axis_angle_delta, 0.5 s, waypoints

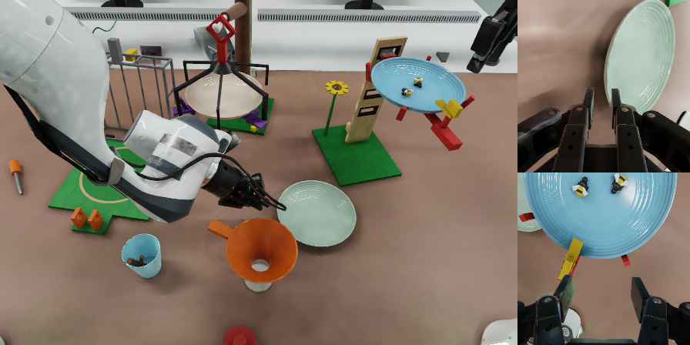R 402 -427 409, 0 -2 -100, 61 -79 2, 54. L 330 -32 65, 2 -69 -73, -1 -73 69, 17. Camera -134 6 728, 65 -4 -76, -2 -100 3

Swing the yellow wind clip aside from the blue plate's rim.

right position: -3.6 3.5 0.8; rotation: 0.04 -0.01 -1.00 23.9; gripper: 5.4
left position: -0.1 -0.5 0.2; rotation: -0.81 0.40 -0.43 1.3; gripper: 1.6
